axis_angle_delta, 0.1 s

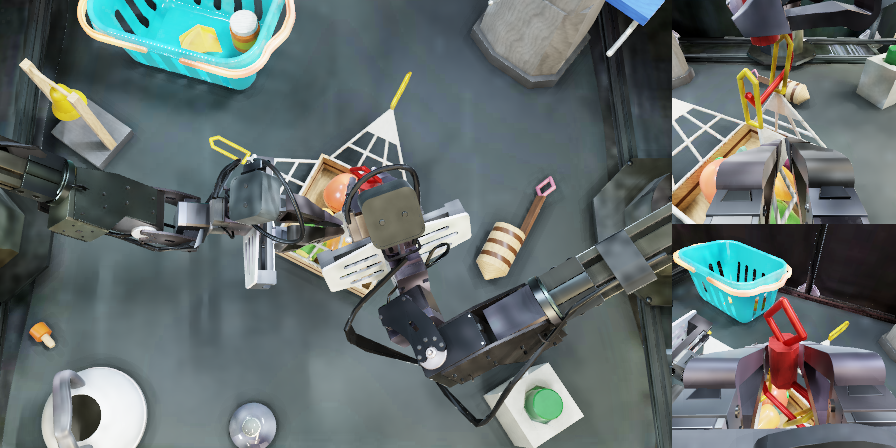R -5 -52 206, 90 28 -35, 33 -94 11, 18. L -20 -14 111, 3 -94 -34, -100 -3 -1, 0. Camera -242 -14 848, 29 0 -96, 0 -100 0

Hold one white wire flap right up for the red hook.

right position: -0.1 -0.2 0.1; rotation: 0.52 -0.28 0.81 1.4; gripper: 0.0
left position: -1.2 2.7 1.2; rotation: 0.88 -0.06 0.47 1.2
